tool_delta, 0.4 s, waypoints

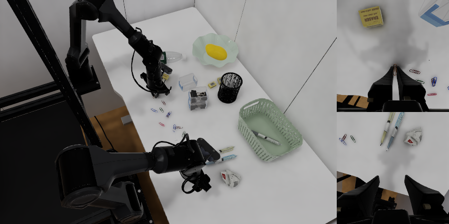R 66 772 266, 9 99 14, 67 4 -74, 63. L -58 871 656, 1 100 -1, 75 -1 -66, 7. Camera 883, -1 84 54, 100 1 0

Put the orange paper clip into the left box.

R500500503501500500501 L499497500501500501494
